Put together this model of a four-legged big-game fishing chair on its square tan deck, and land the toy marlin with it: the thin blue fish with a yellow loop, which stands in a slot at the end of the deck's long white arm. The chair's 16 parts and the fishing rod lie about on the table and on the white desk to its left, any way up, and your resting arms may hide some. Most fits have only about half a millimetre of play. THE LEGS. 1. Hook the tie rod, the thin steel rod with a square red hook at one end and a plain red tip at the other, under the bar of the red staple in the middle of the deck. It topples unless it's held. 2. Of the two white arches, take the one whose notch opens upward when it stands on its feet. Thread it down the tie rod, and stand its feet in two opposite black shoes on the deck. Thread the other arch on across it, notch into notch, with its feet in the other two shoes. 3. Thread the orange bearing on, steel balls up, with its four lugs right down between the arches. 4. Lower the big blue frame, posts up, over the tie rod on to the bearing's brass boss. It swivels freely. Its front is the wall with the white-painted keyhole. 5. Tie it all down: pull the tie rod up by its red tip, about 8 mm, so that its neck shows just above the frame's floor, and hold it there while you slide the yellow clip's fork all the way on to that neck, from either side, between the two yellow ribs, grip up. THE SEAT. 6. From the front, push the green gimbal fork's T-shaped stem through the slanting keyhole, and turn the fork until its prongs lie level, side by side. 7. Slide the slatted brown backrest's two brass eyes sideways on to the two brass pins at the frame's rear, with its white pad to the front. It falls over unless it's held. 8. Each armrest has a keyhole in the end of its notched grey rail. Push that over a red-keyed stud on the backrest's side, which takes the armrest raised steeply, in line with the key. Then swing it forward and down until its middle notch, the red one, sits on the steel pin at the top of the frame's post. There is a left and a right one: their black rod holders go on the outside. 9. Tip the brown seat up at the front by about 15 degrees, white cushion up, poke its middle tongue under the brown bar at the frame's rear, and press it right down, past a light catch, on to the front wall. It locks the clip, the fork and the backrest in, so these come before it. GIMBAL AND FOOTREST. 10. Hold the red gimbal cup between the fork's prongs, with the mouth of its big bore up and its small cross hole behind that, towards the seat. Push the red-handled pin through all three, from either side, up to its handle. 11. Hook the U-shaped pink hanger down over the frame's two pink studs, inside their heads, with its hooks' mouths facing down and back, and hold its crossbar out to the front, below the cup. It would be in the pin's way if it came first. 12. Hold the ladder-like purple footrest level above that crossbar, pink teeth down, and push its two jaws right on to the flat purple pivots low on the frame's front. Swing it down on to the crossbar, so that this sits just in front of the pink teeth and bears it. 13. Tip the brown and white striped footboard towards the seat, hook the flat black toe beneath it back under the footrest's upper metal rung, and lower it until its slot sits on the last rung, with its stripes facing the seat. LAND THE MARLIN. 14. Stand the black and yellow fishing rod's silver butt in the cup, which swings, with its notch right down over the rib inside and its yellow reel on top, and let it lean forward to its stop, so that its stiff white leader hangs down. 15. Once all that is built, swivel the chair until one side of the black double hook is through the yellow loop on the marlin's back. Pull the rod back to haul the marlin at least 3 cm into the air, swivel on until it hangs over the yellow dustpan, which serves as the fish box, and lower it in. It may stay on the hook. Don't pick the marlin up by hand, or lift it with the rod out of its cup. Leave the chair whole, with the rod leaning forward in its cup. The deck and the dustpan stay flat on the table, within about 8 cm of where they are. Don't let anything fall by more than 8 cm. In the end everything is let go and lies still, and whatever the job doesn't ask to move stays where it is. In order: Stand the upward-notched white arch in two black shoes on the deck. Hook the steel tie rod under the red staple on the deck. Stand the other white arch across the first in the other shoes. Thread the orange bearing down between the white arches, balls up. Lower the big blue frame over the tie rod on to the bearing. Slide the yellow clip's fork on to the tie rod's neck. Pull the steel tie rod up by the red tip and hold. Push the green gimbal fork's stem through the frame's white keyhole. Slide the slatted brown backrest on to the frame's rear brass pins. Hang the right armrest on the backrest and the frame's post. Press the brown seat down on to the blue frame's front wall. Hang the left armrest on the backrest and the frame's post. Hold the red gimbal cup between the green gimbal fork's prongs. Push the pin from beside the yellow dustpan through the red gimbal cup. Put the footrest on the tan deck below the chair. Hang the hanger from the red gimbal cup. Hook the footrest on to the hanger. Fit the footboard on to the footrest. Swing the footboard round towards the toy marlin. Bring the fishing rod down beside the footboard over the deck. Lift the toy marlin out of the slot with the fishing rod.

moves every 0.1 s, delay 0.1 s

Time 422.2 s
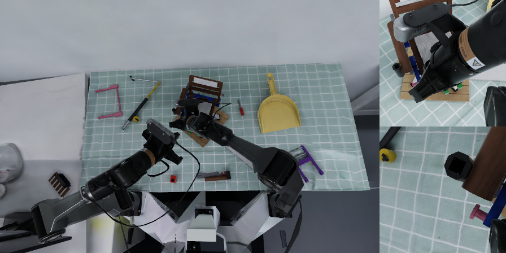C572 R476729328461586533592535518000 L479685302548565559578500437000

R494507506
R496508503
R500509497
R503509493
R506503491
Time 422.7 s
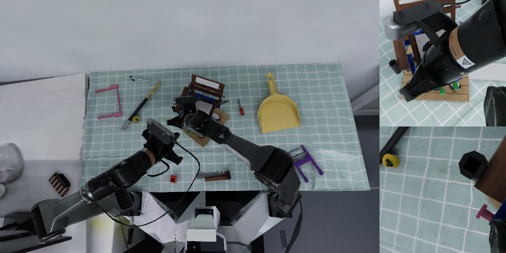C572 R475729329461586533592535518000 L479685302548565559578500437000

R509495491
R509487491
R509482491
R506488493
R503496495
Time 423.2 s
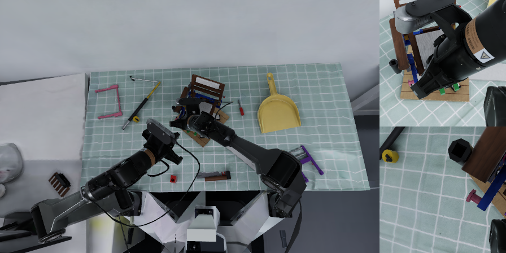C572 R479724326461586533592535517000 L479685302548565559578500437000

R500502496
R500503497
R500503497
R500503498
R499502499
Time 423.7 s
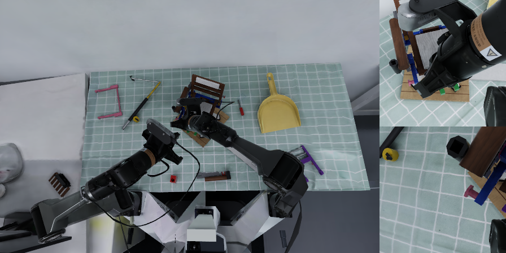C572 R480725326462587532592534517000 L479685302548565559578500437000

R498500499
R498500500
hold
hold
hold
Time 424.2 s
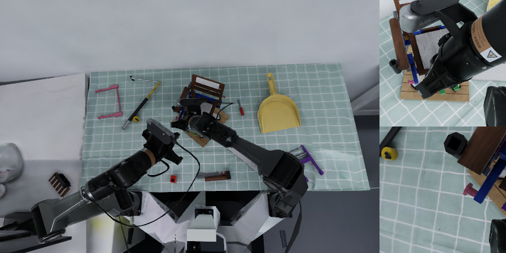C572 R479725325461587532592535517000 L479685302548565559578500437000

hold
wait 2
R508491500501498501500
R516482500502497501500
R526475501505494500500
R534473505507492500500
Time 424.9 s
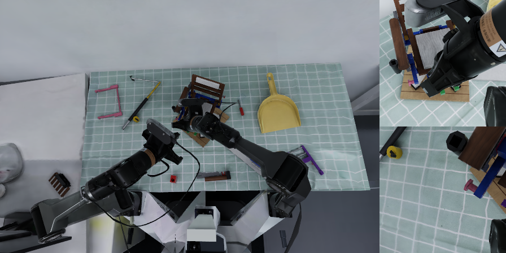C572 R482720325458585533591537520000 L479685302548565559578500437000

R537475505507491498500
R539477504509490498500
R540478502510490497500
R541479501511490497500
R528486502508493498500
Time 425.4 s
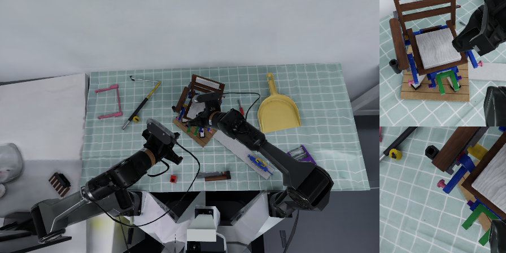C572 R497709326454581537588533535000 L479685302548565559578500437000

R528486500509492498500 L503506498499502502500
R532486499511492497500 L506511497499503505500
R536483499513491497500 L509514496498504506500
R538482498515491497500 L512523494496507509540
R539482497517491496500 L514530493495509512540
